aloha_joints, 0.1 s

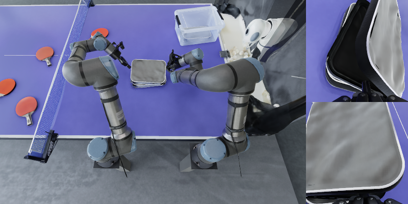R joints -71 -122 -107 -12 122 -65, 639 -76 97, 21 64 -74, 97 -5 24, 1. L joints -73 -129 -75 -98 57 92, 650 207 107, -27 -65 -71, -84 -21 50, 0. Camera -169 -3 1094, 46 2 -89, 1 -100 -1
[-1.280, -2.253, -1.305, -1.703, 0.993, 1.606, 0.00, -1.244, -2.129, -1.867, -0.218, 2.130, -1.140, 0.01]

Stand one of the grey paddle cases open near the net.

[-1.280, -2.245, -1.291, -1.723, 0.992, 1.607, 0.00, -1.333, -2.254, -1.844, -0.022, 2.430, -1.144, 0.01]
